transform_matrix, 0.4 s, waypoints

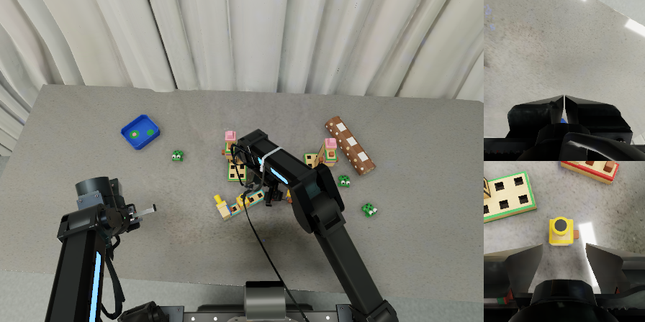R 369 -93 58, -16 -49 -86, -96 28 1, 53. L 245 334 203, 29 11 -95, -31 95 2, 2. Camera 55 30 936, 43 1 -90, -1 -100 -2
right matrix: -0.232 -0.960 -0.156 0.369 -0.825 0.279 -0.492 -0.093 0.516 0.015 -0.857 0.058; gripper: 0.053
left matrix: -0.907 -0.310 0.286 0.245 -0.289 0.950 0.114 0.334 -0.307 0.021 -0.951 0.203; gripper: 0.002

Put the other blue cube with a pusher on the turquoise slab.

right matrix: -0.239 -0.959 -0.152 0.367 -0.829 0.283 -0.482 -0.106 0.505 0.011 -0.863 0.035; gripper: 0.054
left matrix: -0.907 -0.310 0.285 0.244 -0.289 0.951 0.114 0.334 -0.307 0.021 -0.952 0.203; gripper: 0.003
